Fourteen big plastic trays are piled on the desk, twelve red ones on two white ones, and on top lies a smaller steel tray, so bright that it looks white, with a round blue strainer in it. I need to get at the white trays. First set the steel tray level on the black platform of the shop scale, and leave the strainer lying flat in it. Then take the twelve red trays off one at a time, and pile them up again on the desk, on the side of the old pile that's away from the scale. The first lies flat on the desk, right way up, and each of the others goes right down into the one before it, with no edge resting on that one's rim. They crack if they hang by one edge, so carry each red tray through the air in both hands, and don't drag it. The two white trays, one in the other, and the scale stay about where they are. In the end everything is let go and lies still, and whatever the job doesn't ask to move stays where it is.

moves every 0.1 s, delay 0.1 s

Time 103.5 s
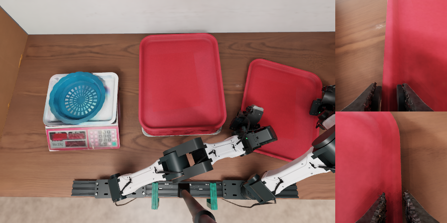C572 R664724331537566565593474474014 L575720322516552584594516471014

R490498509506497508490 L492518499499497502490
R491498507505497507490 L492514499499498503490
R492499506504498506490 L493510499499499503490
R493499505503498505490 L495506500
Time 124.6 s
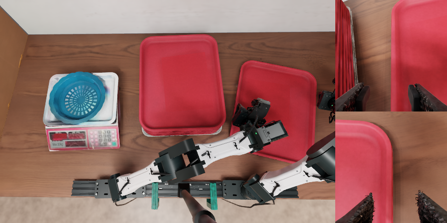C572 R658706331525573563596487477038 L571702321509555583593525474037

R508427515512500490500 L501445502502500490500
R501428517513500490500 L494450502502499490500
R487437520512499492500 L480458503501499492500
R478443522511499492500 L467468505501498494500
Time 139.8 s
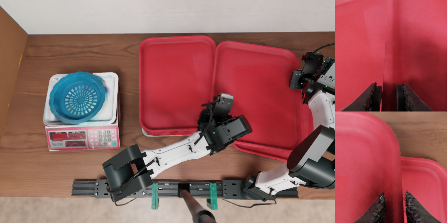C572 R627691348523570568597485482016 L537687319507556582596518480014

R538471493507500495490 L542490500504501498490
R539473495506500496490 L541491501504501498490
R538475496505500496490 L540492501504501499490
R537478496505500496490 L540493500504501499490
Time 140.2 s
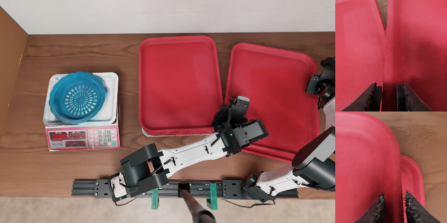C572 R641690342528568567596483477015 L550687317510556582596517476014

R538479494505500496490 L542495499504501499490
R538480493505500496490 L542496499504501499490
R530484497505499496490 L534501500504501499490
R520489500505499497490 L525506501504500499490
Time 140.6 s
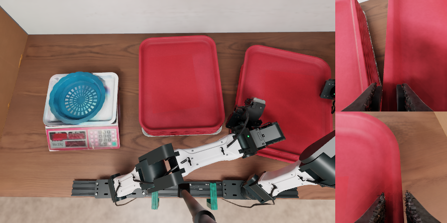C572 R655691337530568567595483474015 L563688315513557581595517473014

R511502504505498497490 L514519504504499499490
R505512507505498496490 L509529505504499499490
R500523505503498498490 L505538504504499500490
R497536500 L501544502502499503490
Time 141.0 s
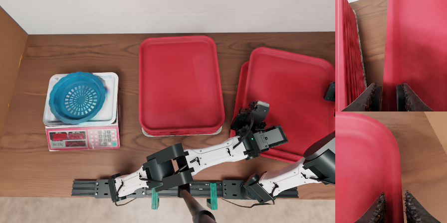C572 R660695337532564570595482474015 L568694315515555582595515473014

R496537500 L500545501502499503490
R495530500 L499539501502499503490
R496523500 L499534502502499502490
R496518500 L500529502502499502490
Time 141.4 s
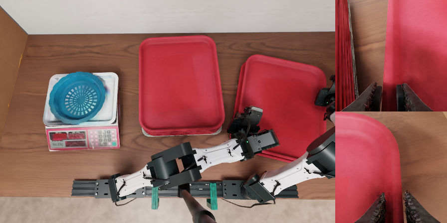C572 R660709337531565569595482474015 L568707315515555582595515473014

R496513500 L500524502502499502490
R496511500 L499521502502499502490
R496508500 L499519502503499502490
R496506500 L499517502503499502490
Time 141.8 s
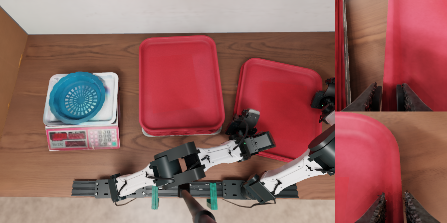C572 R660715336532565569595482474015 L568713315515555582595515473014

R496506501 L499515503502499503490
R496505502 L499514504502499503490
R496505502 L499514505503499503490
R496506503 L499515505503499502490
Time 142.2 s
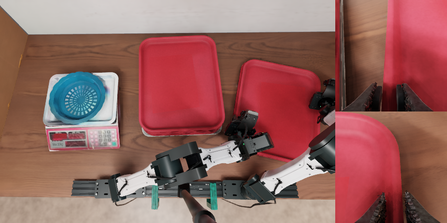C572 R660717337531565569595482474015 L568717315515555582595515473014

R495506502 L498514505502499503490
R495504501 L498511505502500503490
R495502501 L498508504502500503490
R495501501 L498508504502500503490
